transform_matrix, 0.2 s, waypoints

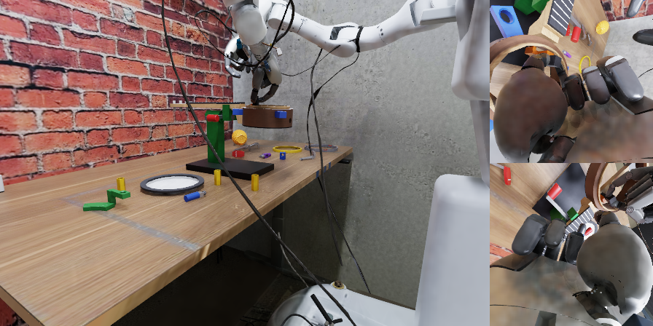R 570 -29 339, -50 5 -86, -83 -32 46, 24, tips -63 -146 228, -60 -177 227, -30 -140 134, -6 -137 139, 10 -146 127. L 487 25 242, 67 -9 -74, -9 -100 4, 10, tips -54 160 214, -54 180 216, -28 153 120, -7 157 116, 12 161 110. Camera 28 820 242, 52 -83 -22, -85 -53 0
right matrix: 0.259 -0.825 -0.502 0.570 -0.945 -0.325 0.048 -0.029 -0.202 0.462 -0.864 0.339; gripper: 0.024; thumb: -0.063 -0.146 0.228; index: -0.060 -0.177 0.227; middle: -0.030 -0.140 0.134; ring: -0.006 -0.137 0.139; little: 0.010 -0.146 0.127
left matrix: 0.741 -0.085 0.666 0.487 -0.034 -0.995 -0.090 0.025 0.671 0.045 -0.740 0.242; gripper: 0.010; thumb: -0.054 0.160 0.214; index: -0.054 0.180 0.216; middle: -0.028 0.153 0.120; ring: -0.007 0.157 0.116; little: 0.012 0.161 0.110

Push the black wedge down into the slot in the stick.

right matrix: 0.258 -0.826 -0.501 0.570 -0.945 -0.325 0.049 -0.029 -0.203 0.461 -0.864 0.339; gripper: 0.026; index: -0.060 -0.176 0.227
left matrix: 0.735 -0.084 0.672 0.487 -0.032 -0.995 -0.089 0.027 0.677 0.044 -0.735 0.235; gripper: 0.000
